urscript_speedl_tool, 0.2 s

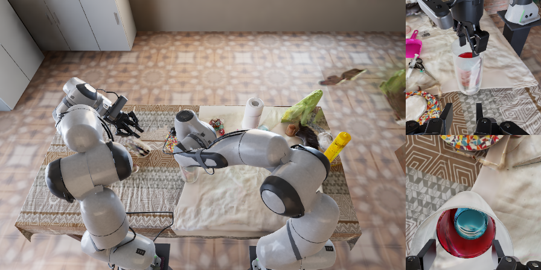R -84 1055 580, -1 100 1, 96 1 27, 67. L -312 928 654, 70 67 -25, -34 0 -94, 31. Camera 1253, -1 82 57, 100 2 0

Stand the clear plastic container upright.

speedl(in_tool([0.002, 0.001, 0.002, -0.01, 0.02, -0.01]), a=5) # right
rq_move(1) # right
speedl(in_tool([0.000, 0.000, 0.000, 0.00, 0.00, 0.00]), a=5) # left
rq_move(167) # left
